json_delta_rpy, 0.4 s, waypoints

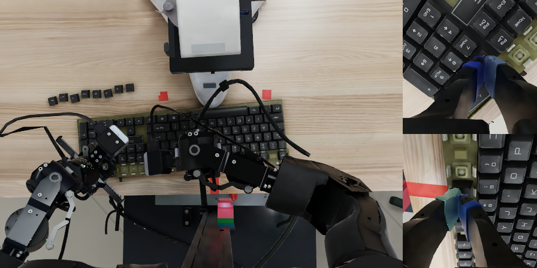R 147 24 42, -8 1 -100, 99 8 -8, 0. L 154 211 40, 19 -19 -96, -71 -70 -1, 0. Camera 147 -7 853, 7 4 -100, -1 -100 -4

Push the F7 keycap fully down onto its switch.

{"right": {"position": {"x": 3.6, "y": -14.1, "z": 10.9}, "rotation": {"roll": 0.5, "pitch": -0.2, "yaw": -1.7}}, "left": {"position": {"x": 11.4, "y": -2.4, "z": 18.1}, "rotation": {"roll": 0.9, "pitch": -0.6, "yaw": -1.4}, "grip": 0.26}}
